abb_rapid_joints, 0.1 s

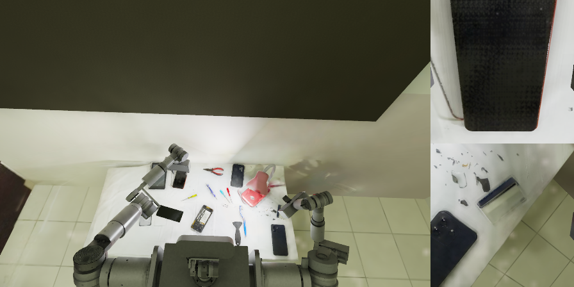R joints 128 -59 -88 -120 43 135 -20, 379 -414 197, 32 3 -95, 62 -77 18, 80. L joints -139 -99 134 -48 -27 90 -31, 624 210 57, 1 -2 -100, -12 -99 1, 80. Camera -80 -19 1435, 57 0 -82, 3 -100 2
T_ROB_R: MoveAbsJ [128.1,-59.3,-87.9,-119.5,43.4,134.7,-20.2], vmax, fine, tool0;
T_ROB_R: g_MoveTo 80.0;
T_ROB_L: MoveAbsJ [-138.9,-98.8,134.4,-47.8,-27.5,89.9,-31.2], vmax, fine, tool0;
T_ROB_L: g_MoveTo 79.9;

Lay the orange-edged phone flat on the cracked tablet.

T_ROB_L: MoveAbsJ [-139.8,-99.2,134.2,-43.8,-27.7,87.4,-29.2], vmax, fine, tool0;
